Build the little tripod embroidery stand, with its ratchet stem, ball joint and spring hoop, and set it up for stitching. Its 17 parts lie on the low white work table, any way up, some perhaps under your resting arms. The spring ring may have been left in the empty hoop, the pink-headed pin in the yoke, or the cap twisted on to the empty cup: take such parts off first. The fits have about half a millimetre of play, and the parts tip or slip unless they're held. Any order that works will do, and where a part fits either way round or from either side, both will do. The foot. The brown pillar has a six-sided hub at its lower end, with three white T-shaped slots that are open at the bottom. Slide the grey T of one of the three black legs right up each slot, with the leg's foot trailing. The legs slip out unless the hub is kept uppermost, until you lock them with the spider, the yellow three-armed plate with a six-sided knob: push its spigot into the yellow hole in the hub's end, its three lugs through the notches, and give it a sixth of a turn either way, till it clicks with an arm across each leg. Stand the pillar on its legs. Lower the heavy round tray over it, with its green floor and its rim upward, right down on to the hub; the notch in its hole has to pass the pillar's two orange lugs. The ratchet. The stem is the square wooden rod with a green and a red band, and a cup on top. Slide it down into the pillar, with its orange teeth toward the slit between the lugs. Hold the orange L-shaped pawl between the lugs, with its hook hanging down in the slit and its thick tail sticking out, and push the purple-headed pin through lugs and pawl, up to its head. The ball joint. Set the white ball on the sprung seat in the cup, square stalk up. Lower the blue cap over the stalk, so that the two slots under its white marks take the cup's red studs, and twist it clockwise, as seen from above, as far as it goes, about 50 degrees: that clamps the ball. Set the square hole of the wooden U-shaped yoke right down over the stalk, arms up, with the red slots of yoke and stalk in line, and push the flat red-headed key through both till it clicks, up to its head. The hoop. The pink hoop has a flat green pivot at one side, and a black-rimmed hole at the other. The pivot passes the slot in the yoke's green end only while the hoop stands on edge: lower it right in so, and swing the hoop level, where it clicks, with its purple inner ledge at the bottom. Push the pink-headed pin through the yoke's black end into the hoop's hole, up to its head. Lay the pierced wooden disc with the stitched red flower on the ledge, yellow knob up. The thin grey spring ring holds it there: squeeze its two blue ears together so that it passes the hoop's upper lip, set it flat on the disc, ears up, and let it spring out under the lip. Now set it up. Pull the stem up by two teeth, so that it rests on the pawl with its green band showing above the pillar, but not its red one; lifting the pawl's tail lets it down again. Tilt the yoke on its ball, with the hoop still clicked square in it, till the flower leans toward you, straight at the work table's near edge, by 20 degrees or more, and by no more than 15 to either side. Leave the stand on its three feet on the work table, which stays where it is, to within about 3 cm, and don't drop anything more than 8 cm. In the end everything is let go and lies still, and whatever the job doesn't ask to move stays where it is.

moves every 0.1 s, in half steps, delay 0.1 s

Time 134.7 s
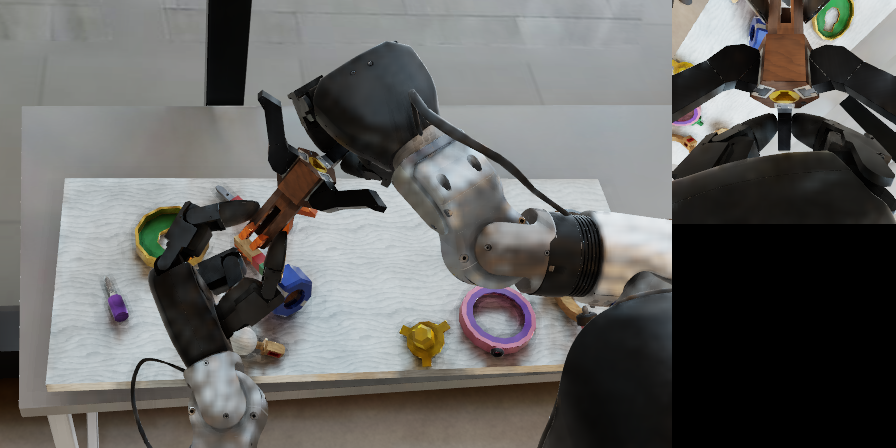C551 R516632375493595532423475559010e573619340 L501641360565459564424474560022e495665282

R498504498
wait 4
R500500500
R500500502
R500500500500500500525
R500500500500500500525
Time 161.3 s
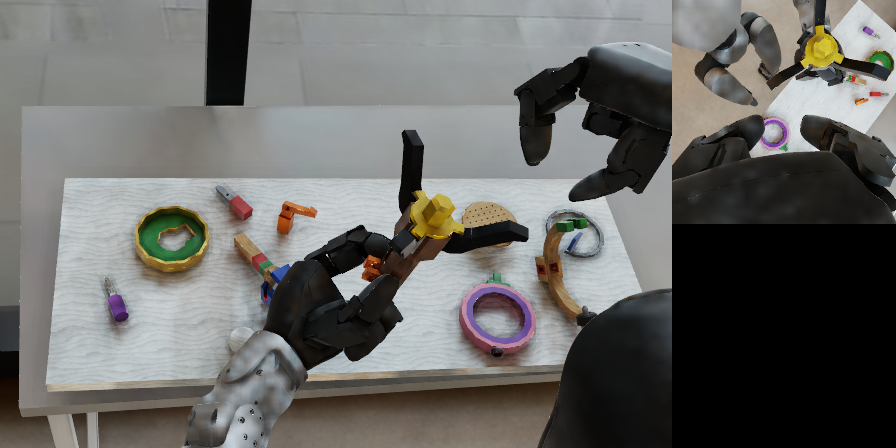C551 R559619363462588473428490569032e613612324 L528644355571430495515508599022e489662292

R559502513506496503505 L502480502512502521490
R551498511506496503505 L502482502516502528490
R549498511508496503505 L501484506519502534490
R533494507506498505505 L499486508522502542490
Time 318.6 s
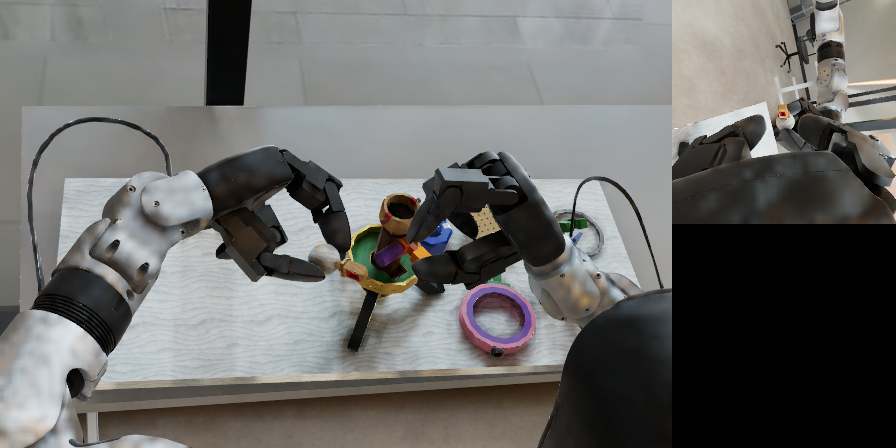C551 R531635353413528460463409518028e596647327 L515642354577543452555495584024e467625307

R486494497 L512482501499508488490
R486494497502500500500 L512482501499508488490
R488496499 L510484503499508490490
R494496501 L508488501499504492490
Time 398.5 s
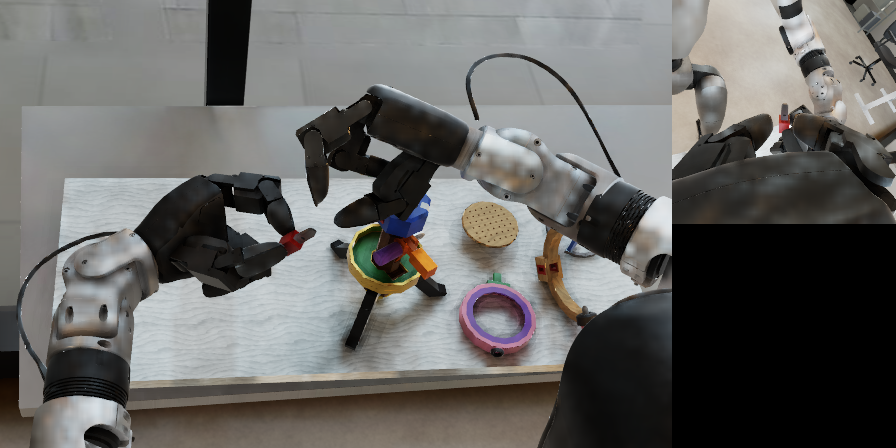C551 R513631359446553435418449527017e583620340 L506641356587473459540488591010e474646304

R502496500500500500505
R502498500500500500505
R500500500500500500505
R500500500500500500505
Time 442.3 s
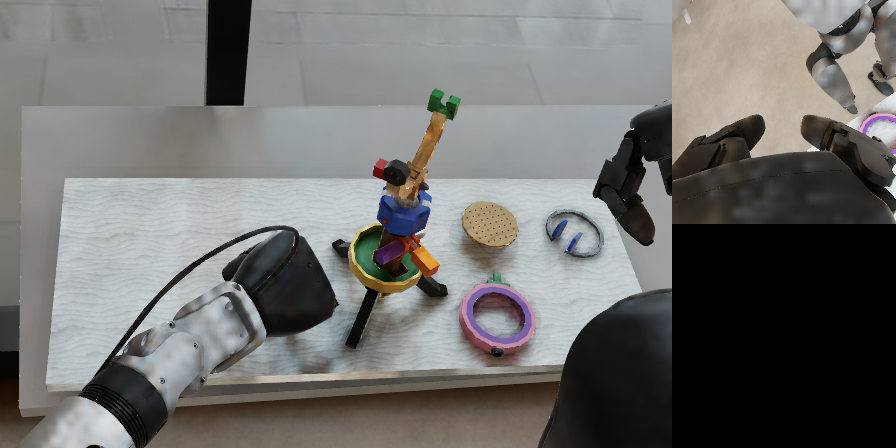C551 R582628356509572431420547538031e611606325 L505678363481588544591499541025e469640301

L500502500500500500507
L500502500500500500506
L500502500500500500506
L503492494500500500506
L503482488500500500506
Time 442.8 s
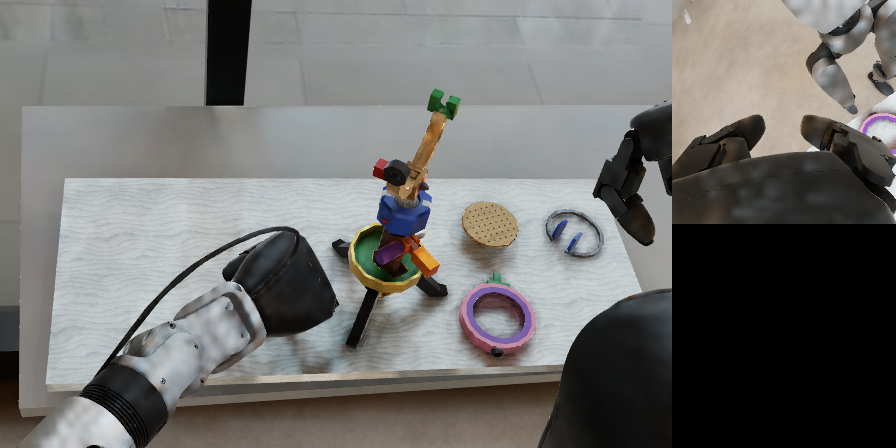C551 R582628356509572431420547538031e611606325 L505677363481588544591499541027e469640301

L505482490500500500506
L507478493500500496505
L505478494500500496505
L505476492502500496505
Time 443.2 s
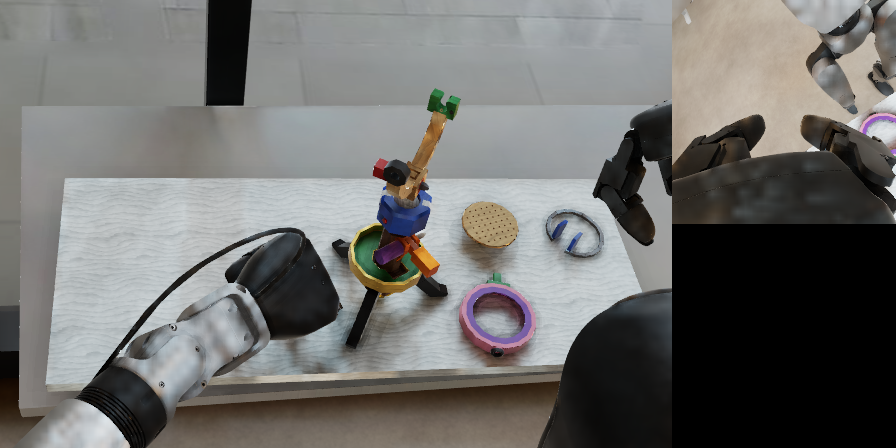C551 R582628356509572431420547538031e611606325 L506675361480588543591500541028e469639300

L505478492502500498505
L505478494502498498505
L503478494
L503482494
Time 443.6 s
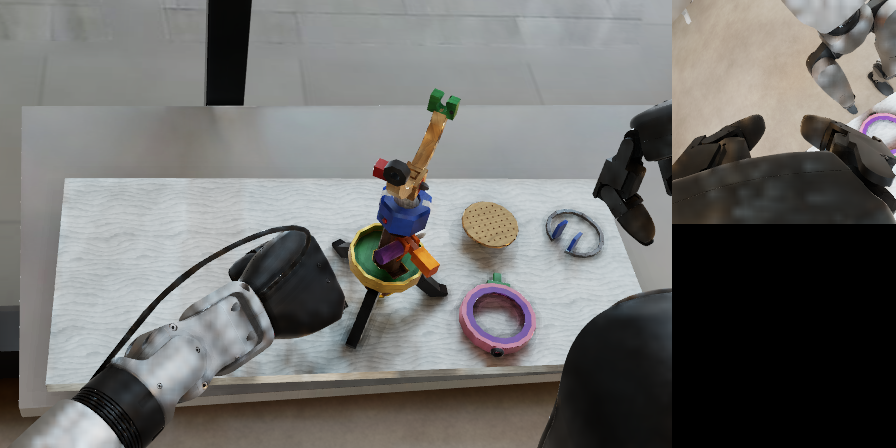C551 R582628356509572431420547538031e611606325 L506672359480588544591500541028e468638299

L500486498
L500492500
L498494500
L500494502
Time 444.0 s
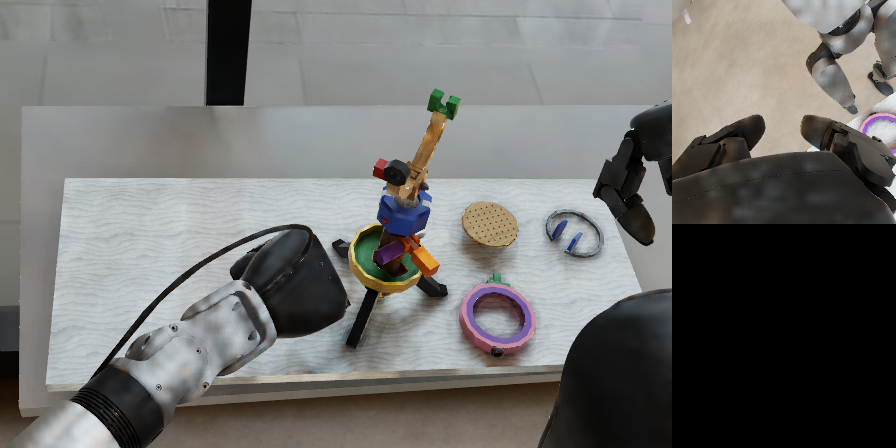C551 R582628356509572431420547538031e611606325 L507672359480588544591500541028e468638299

L500494502
L500496500
L500496500
hold
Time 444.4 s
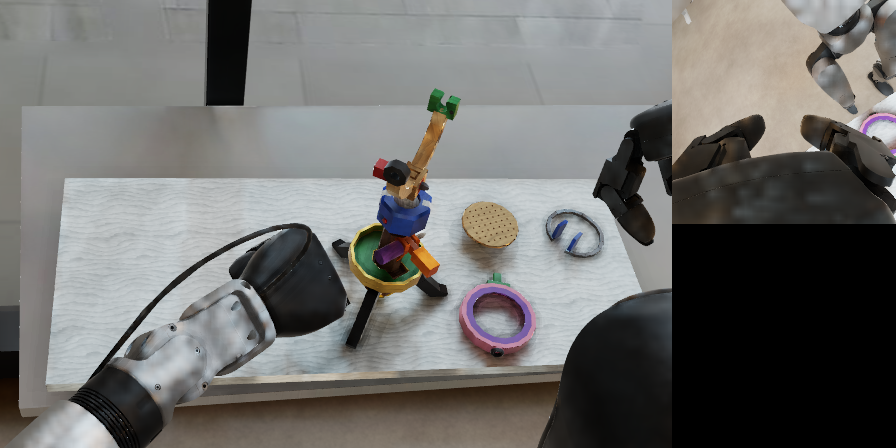C551 R582628356509572431420547538031e611606325 L506671359481588544591499542028e467638299

hold
hold
L507484489
L514470475
L534452455
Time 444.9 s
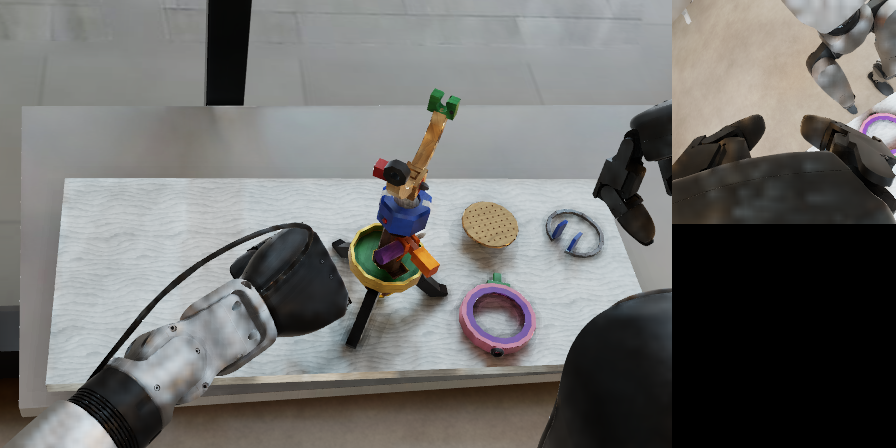C551 R582628356509572431420547538031e611606325 L507669357480588544591499542028e467637298

L551442442
L565446446502502500500
L568456454
L568466460
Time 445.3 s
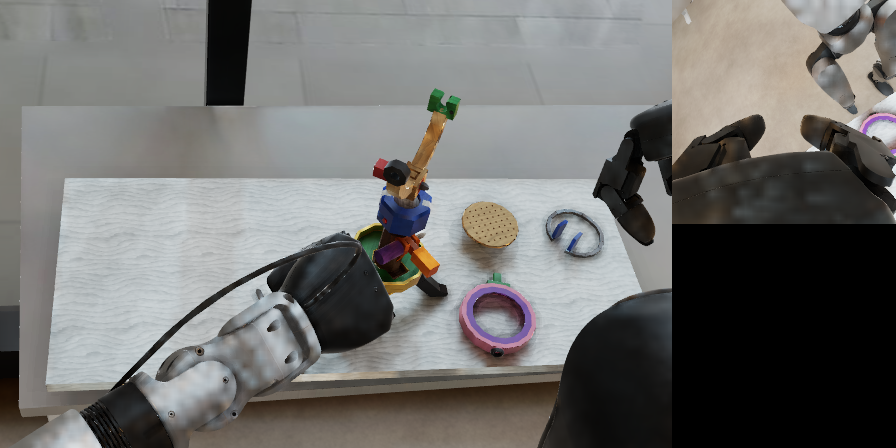C551 R582628356509572431420547538031e611606325 L517659349481587545591498541028e467637298

L545482472
L546488480
L558488485502500504500
L578484483
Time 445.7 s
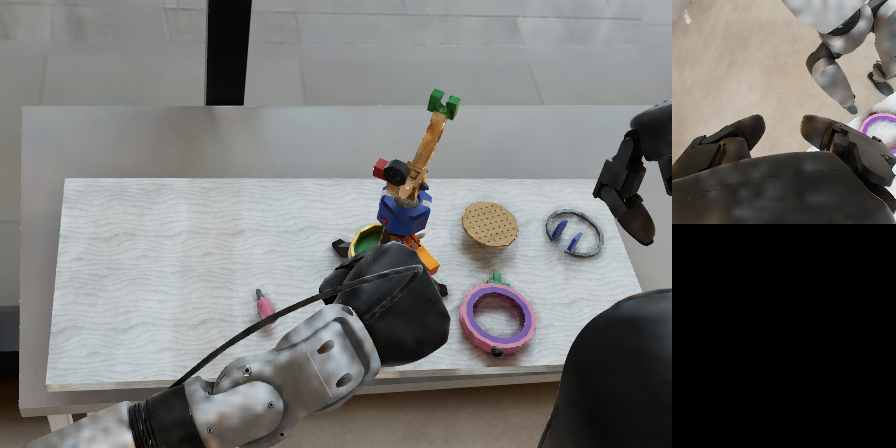C551 R582628356509572431420547538031e611606325 L528654345482587546592498540028e473643305

L547494488
L546504498
L557510509501500506500
L579510513
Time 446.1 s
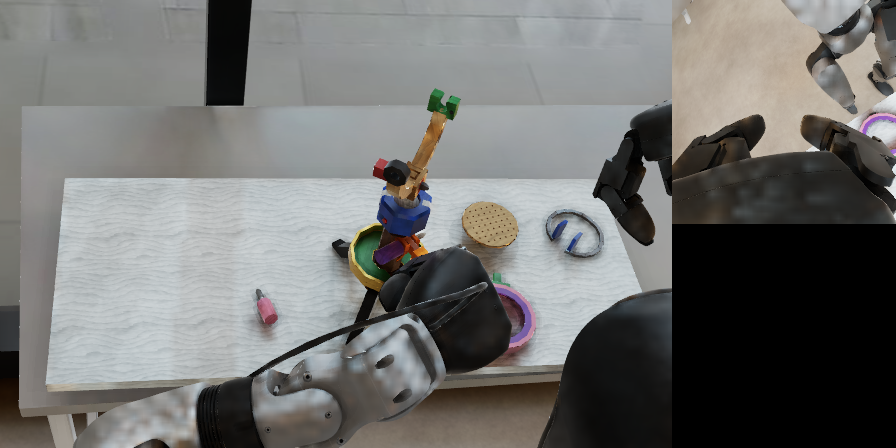C551 R582628356509572431420547538031e611606325 L539653344483587546592498539028e484648314

L547512510501498506500
L540524520501498506500
L545534532
L562540542
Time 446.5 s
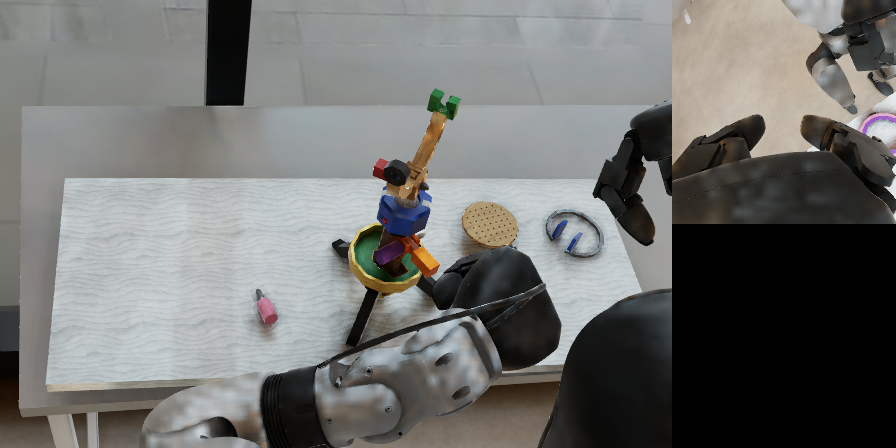C551 R582628356509572431420547538031e611606325 L548656348480587546592500540028e493651318

L542528528
L524530526504502504500
L518532528506502503500
L519538532506504503500
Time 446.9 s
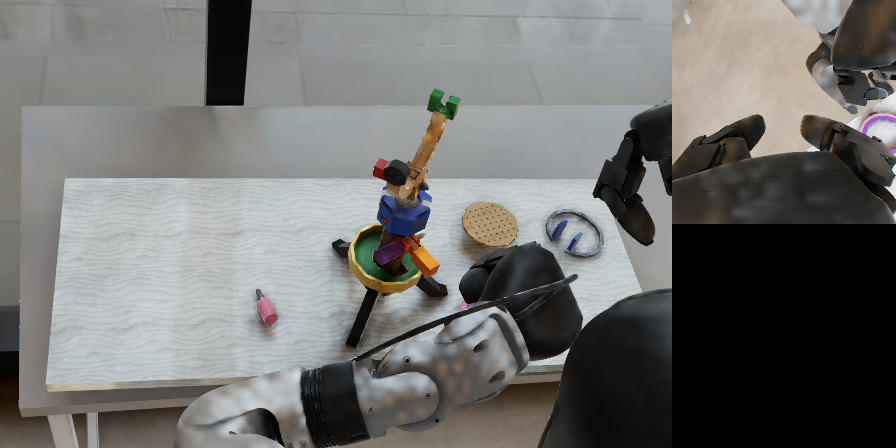C551 R582628356509572431420546538031e611606325 L553662354479586546591500540028e498652319

L520536526
L518530520
L515526515
L511522511
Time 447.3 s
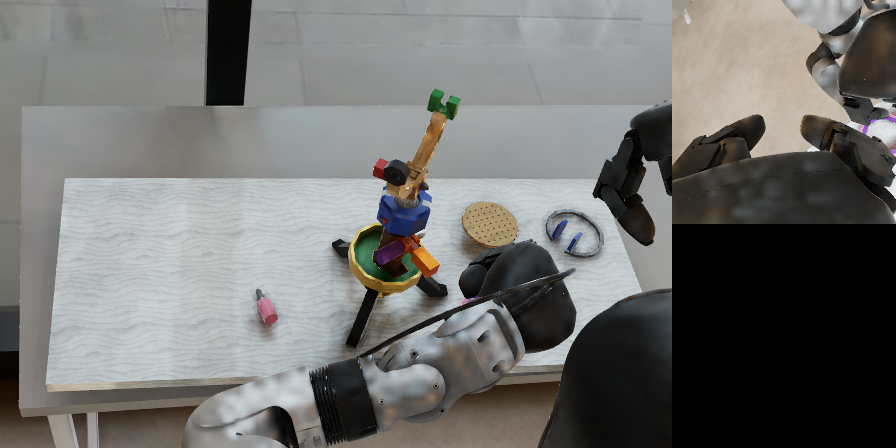C551 R582628356509572431420546538031e611606325 L554668358479586547592500540028e500652319

L509518507
L510516503
L510514503
L510514503
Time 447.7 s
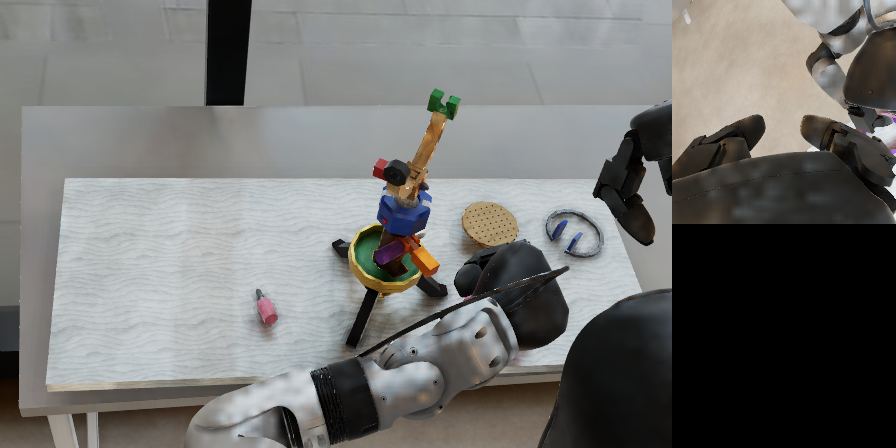C551 R582628356509572431420546538031e611606325 L554671361479586547591500541028e500652319

L512514503
L512510499
L512506495
L511502493
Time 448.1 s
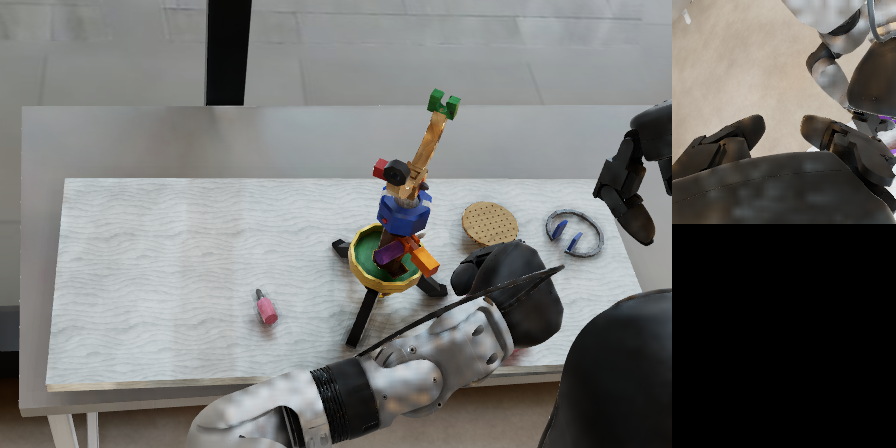C551 R582628356509572431420546538031e611606325 L554672362479585548591500541028e500653319

L511500491
L511500491
L511500493
L509500495
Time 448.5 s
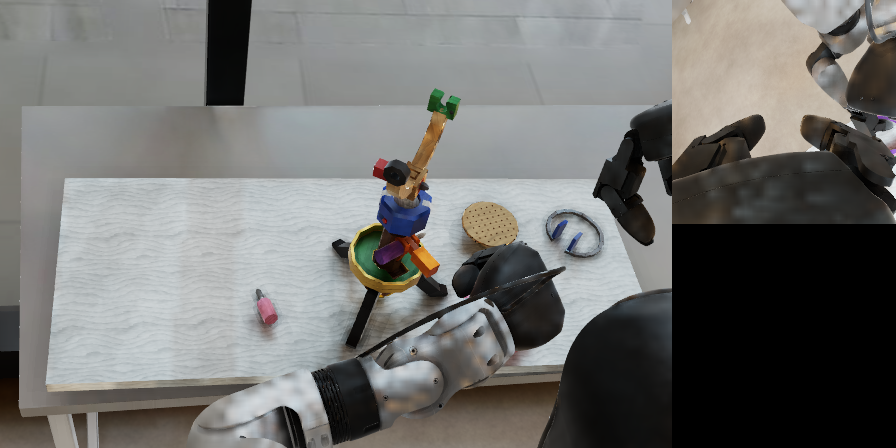C551 R582628356509572431420546538031e611606325 L555673361479585547592500540028e500653319

L506500497
L504498498
hold
hold
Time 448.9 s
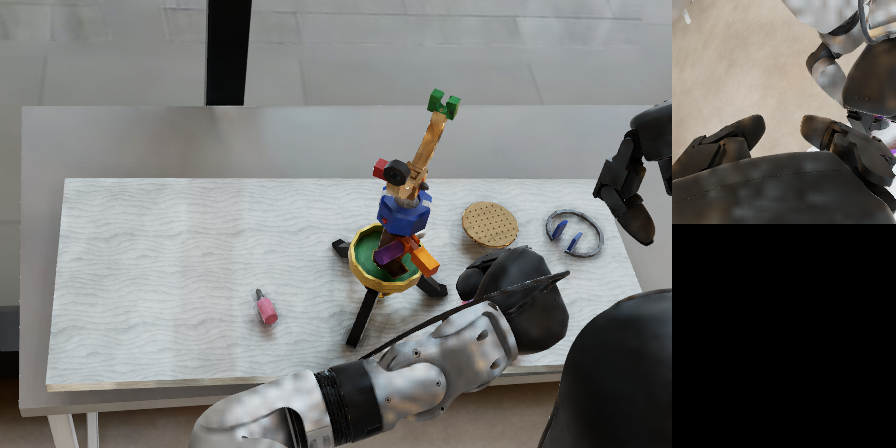C551 R582628356509572431420546538031e611606325 L555673361479585548592501539028e501653319

hold
L497508508500498500500
L495518514500496500500
L493524515
L493522513
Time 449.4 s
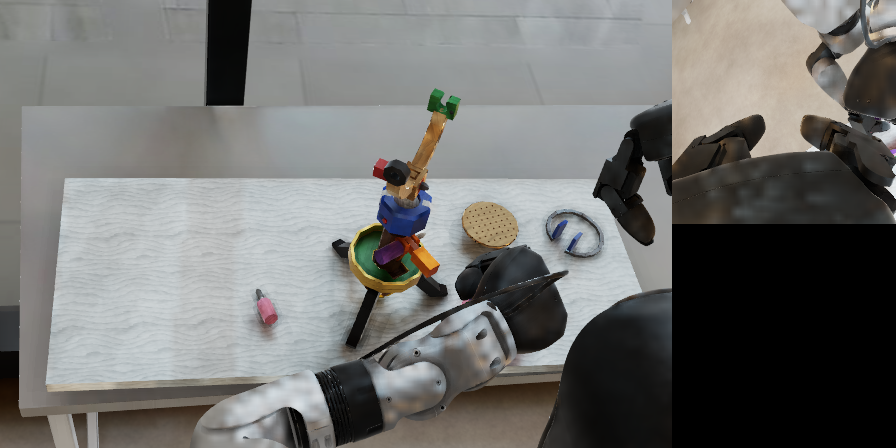C551 R582628356509572431420546538031e611606325 L555675362479585548592500539028e501653319

L493518509
L495514508
L495512506
L496510504
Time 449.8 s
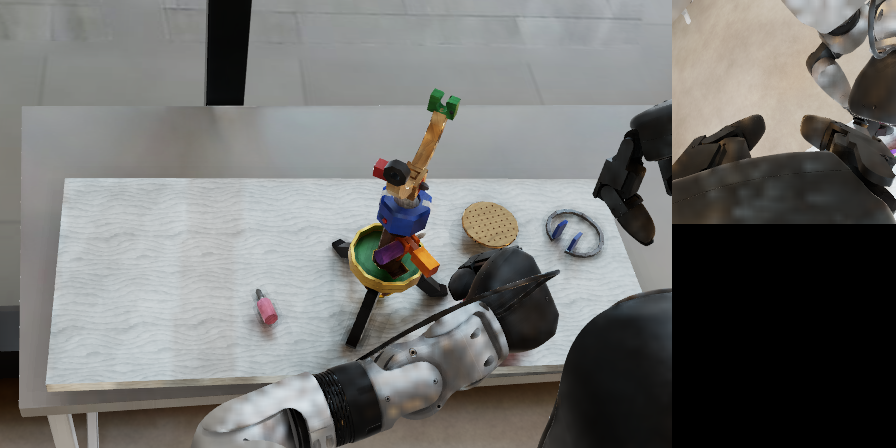C551 R582628356509572431420546538031e611606325 L555677364479585548592500540028e501653318

L498508502
L498506500
L498504500498498500470
L498504500498498500470
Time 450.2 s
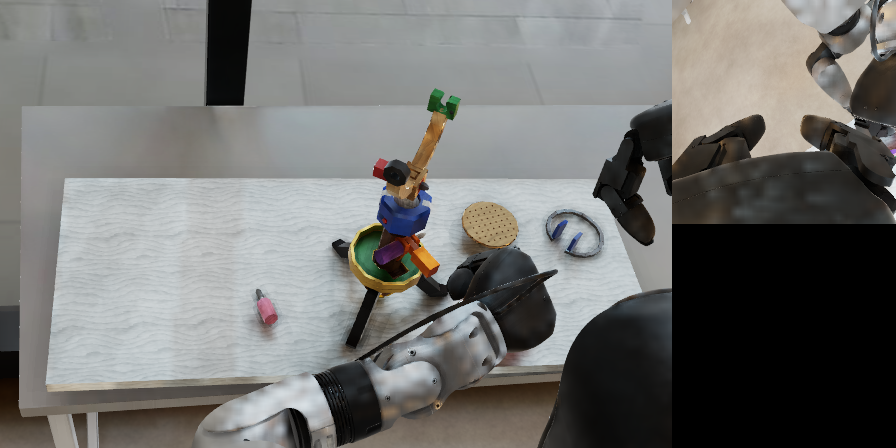C551 R582628356509572431420546538031e611606325 L554677364479585548592500540021e501653318

L498504500498498500481
L498504500498500500494
L498504500500500500494
L498504500500500500494
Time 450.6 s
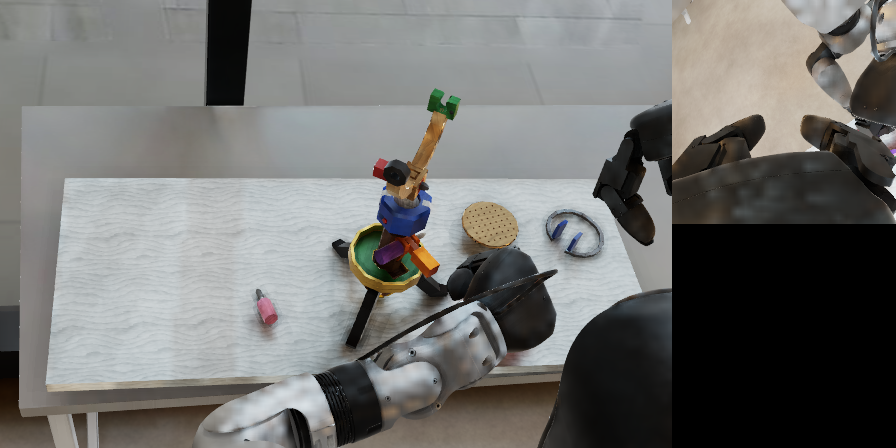C551 R582628356509572431420546538031e611606325 L555677364479585548592500540009e501653318

L501486492
L503468486
L510448481
L514436481
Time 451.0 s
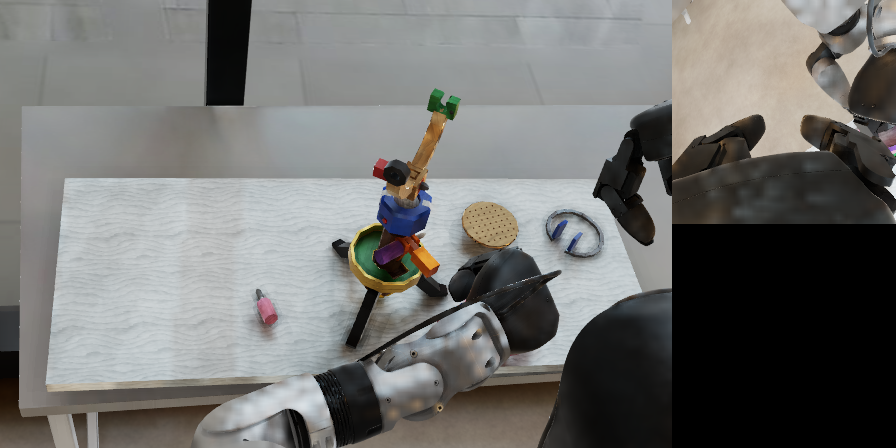C551 R582628356509572431420546538031e611606325 L555674362478585547592502540009e501653319

L509454489
L507474495
L504488500
L504490502
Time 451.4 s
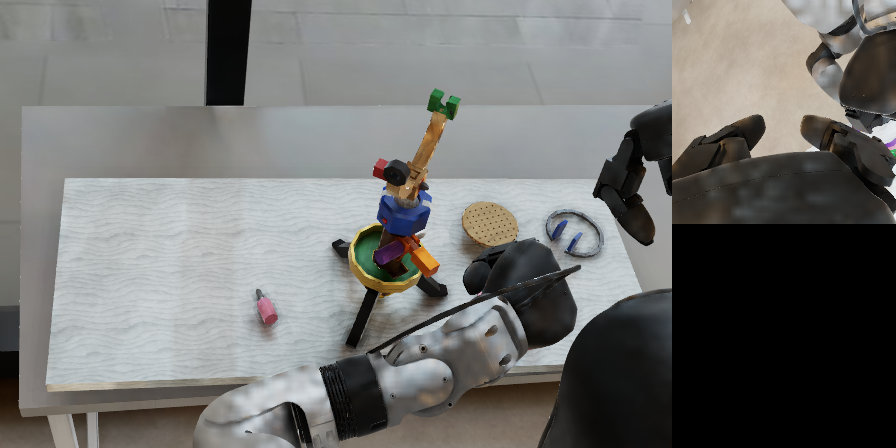C551 R582628356509572431420546538031e611606325 L556669360478585547591502540009e502652320

L504490502
L504490502
L502492500
L502496500
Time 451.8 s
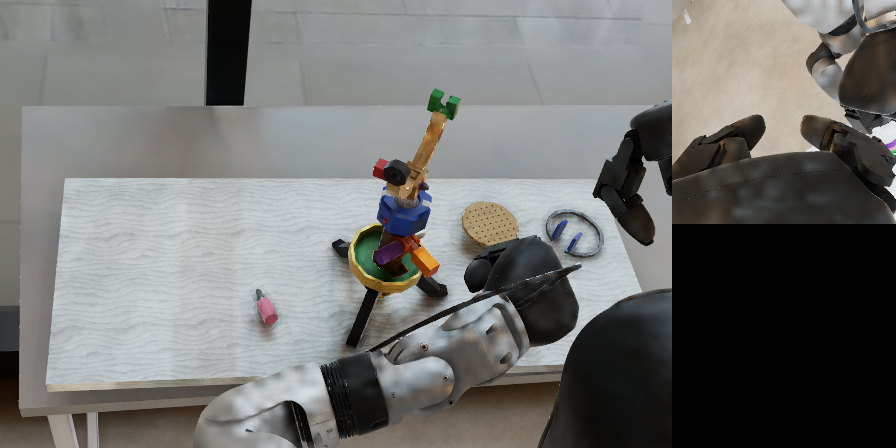C551 R582628356509572431420546538031e611606325 L556668361478585548592501540009e502652320

hold
hold
hold
L499484492499508508494
L499466484499516516494
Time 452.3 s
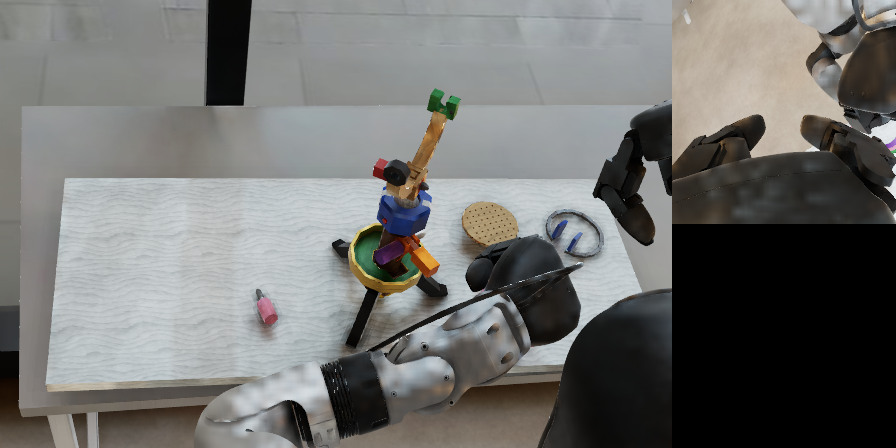C551 R582628356509572431420546538031e611606325 L556668360478585548592501539009e501650321

L500456478498526522494
L498458476496528526494
L496464476495530528494
L492468479495530530494
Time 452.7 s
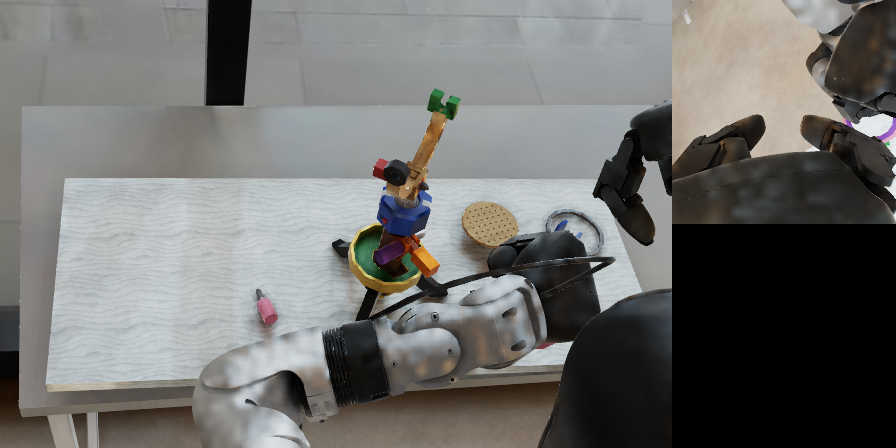C551 R582628356509572431420546538031e611606325 L557659357475581552596515523009e501644326

L492470481495530530494
L492472483495530530494
L492472483495530530494
L489474487493530530494
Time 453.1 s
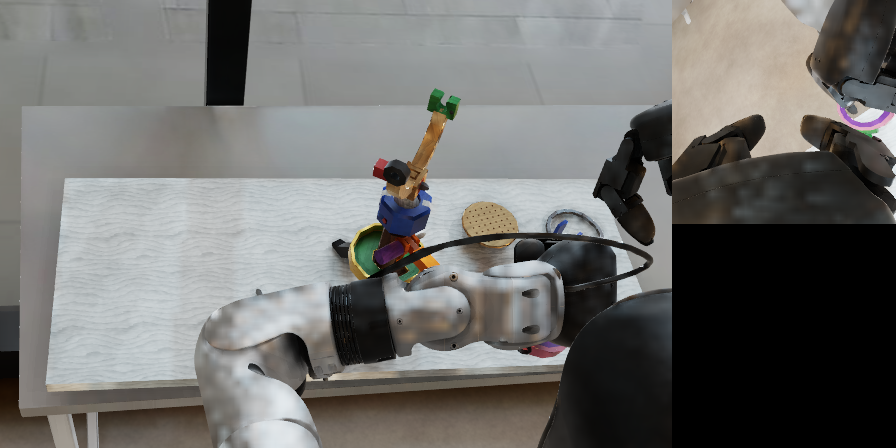C551 R582628356509572431420546538031e611606325 L556653353471577558594533503009e501635330

L489474489493528530494
L489474491493526530494
L489474491493526530494
L487474493493526530494
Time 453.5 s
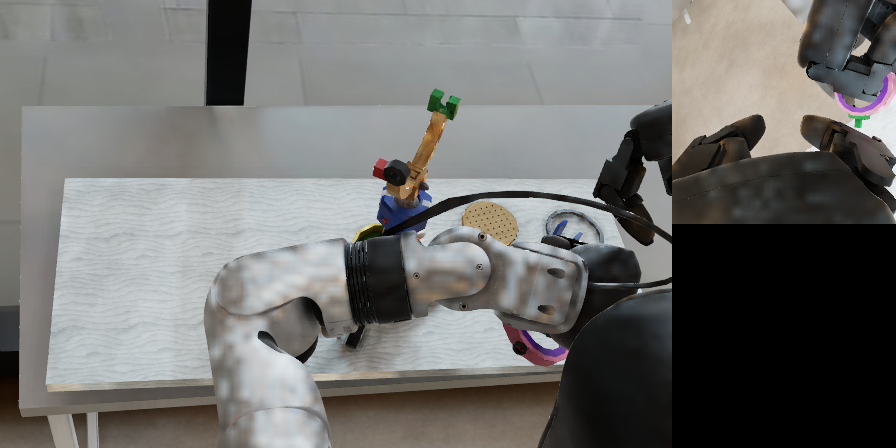C551 R582628356509572431420546538031e611606325 L555648351469572562586549485009e502626333

L487472493493526530494
L486470495495526530494
R484498505498500498500 L484468495493526530494
R467496509496502498500 L484468495493526530494
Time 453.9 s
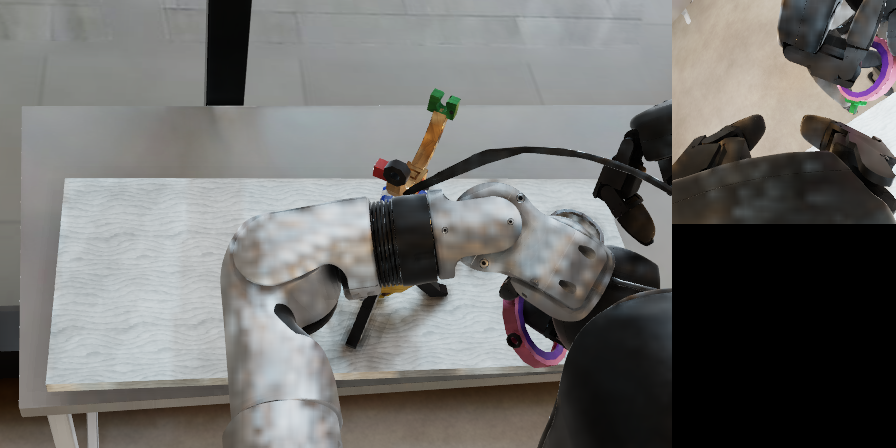C551 R582628356509572431420546538031e609606326 L554642349469566568571564470009e505616334

R449496513491508493500 L484466495491528529494
R440498515487512491500 L484462495493526530494
R435500512485514489500e449478529 L484456495491524527494
R439504508483516486500e449480525 L484454495492522523494
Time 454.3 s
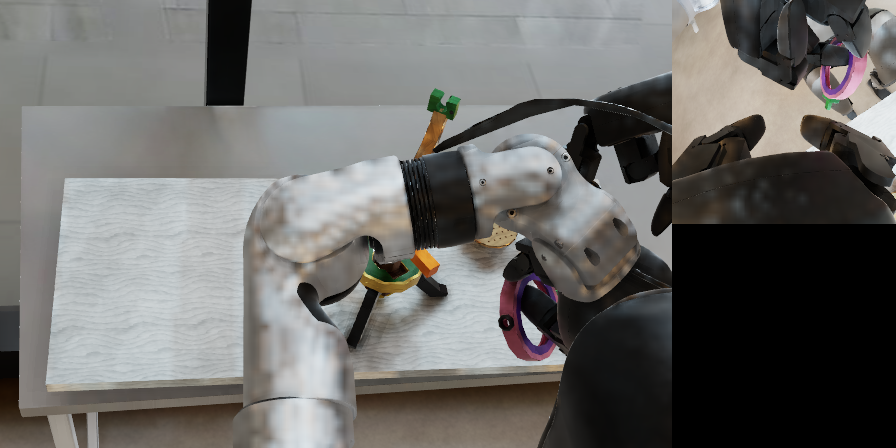C551 R570627358510567427423552537031e603604330 L552634347471561574551575458009e509607333

R461506504487514491500 L488470499493512515494
R466510499489512493500 L492488501493502507494
R468508497490510495500 L494500503494496501494
R462508497491506493500 L496500504496496498494
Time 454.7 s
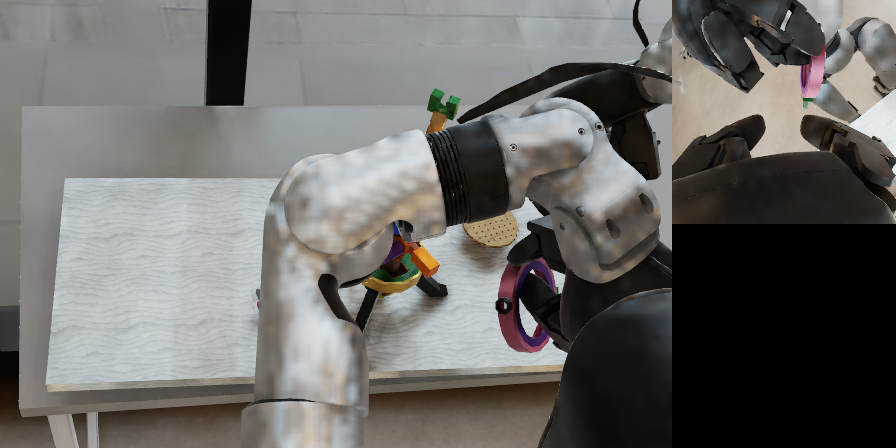C551 R563628359509561421428558537031e597602333 L551630347471561574542577453009e511602332

R472506497492506495500 L496498504496496498494
R478504498496506496500 L496498504498494498494
R482504498496504498500 L496498504498494498494
R482504498
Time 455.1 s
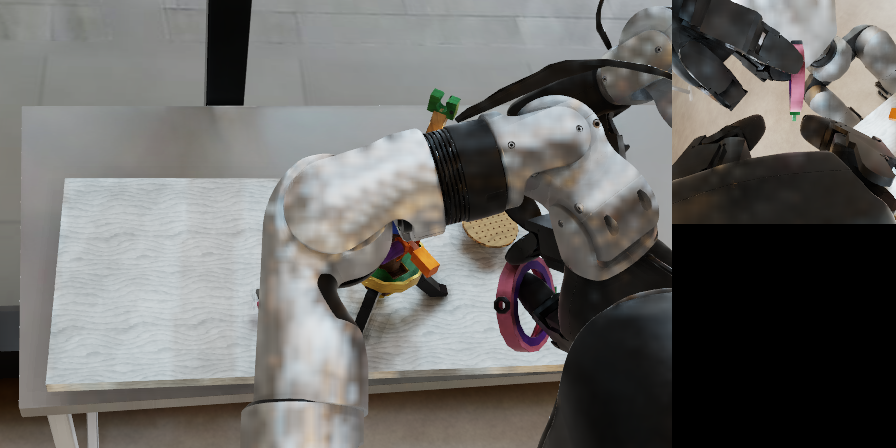C551 R558629358508558419430562537031e593602335 L551630347471561574544577453009e510602332

R484504499498502498500
R486502499
R484504499498504498500
R488502499
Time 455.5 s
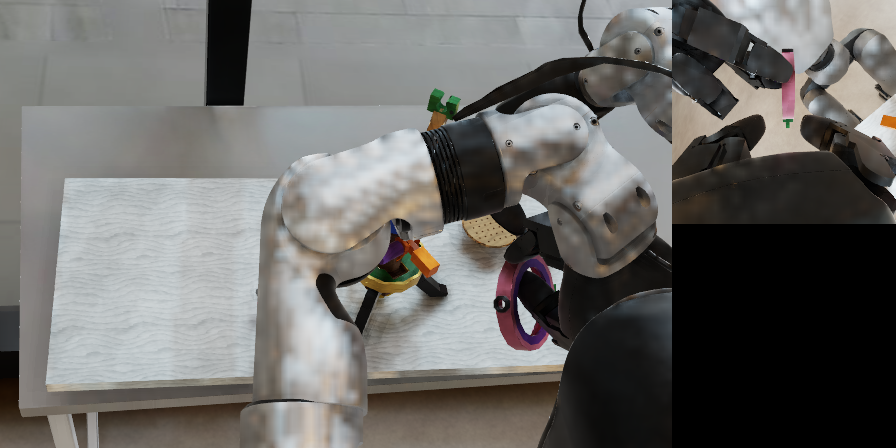C551 R555630358508557418431562537031e592602336 L551630347470561573544577453009e510602332

R494502499
hold
hold
hold
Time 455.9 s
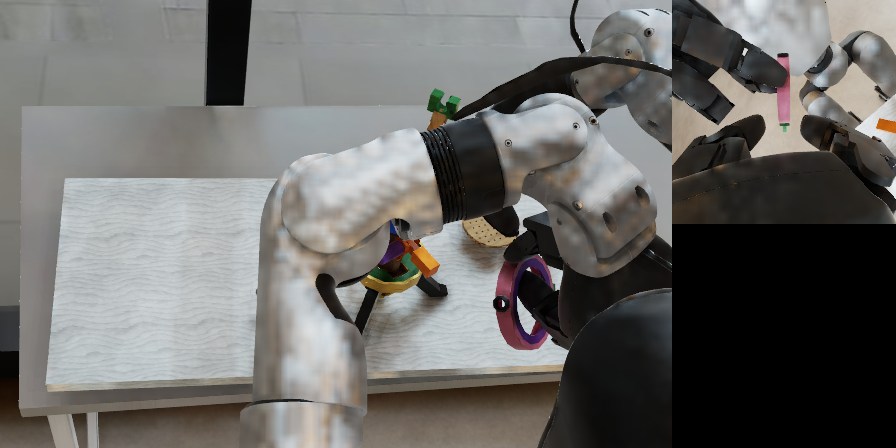C551 R554630357507557418431563537031e591602336 L551630347470561573544577454009e510602332

R501506490
R501510484502498500500
R500512480
R500512482500496500500
R500512482
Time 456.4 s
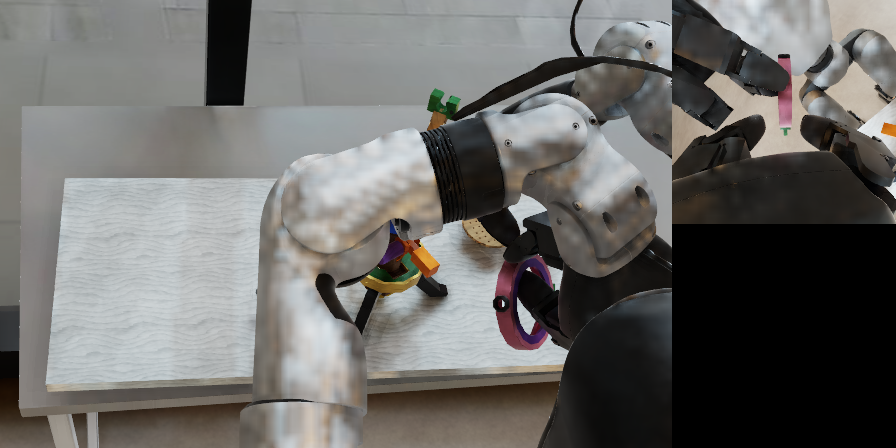C551 R555632355509558419431562537031e594602335 L551630347470561573544577454009e510602332

R501510486
R501510488500498500500
R501508490
R501508490
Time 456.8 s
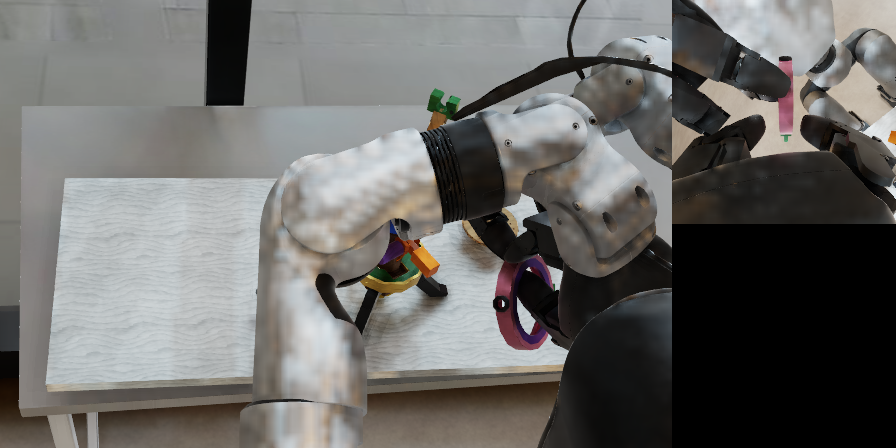C551 R555633352510558419431562536031e595602334 L551630347470561573544577454009e510602332

R501506492
R500504496
hold
R500502500500500500471
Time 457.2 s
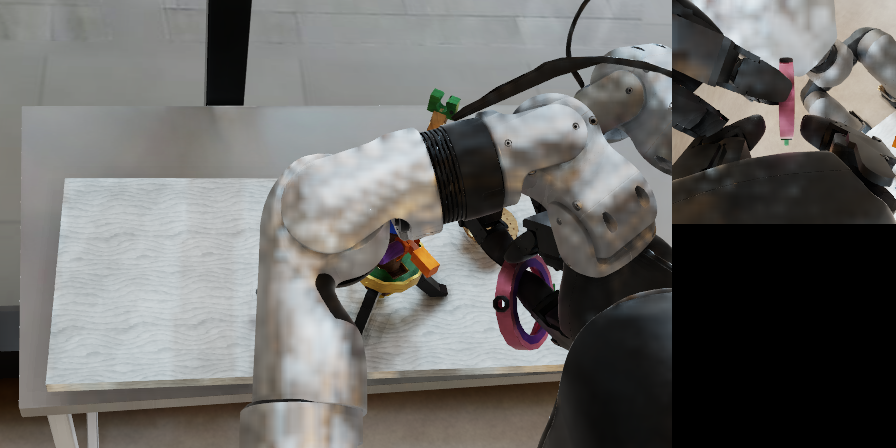C551 R555633351510558419431562536031e596602334 L551630347470561573544577454009e510602332

R500502500500500500471
R500502500500500500482
R502500500498500500492
R500500500500500500492
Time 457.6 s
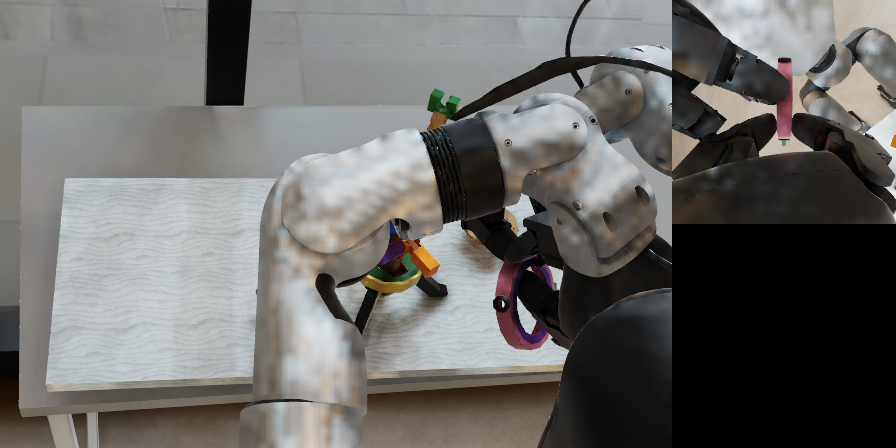C551 R555634352509558419430562536012e596602334 L551630347470562573544577453009e510602332

R500500500500500500492
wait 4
L500500500500500500522
L500500500500500500522
L505492492500500500517
L508486483500500500512
L513474469500500500509
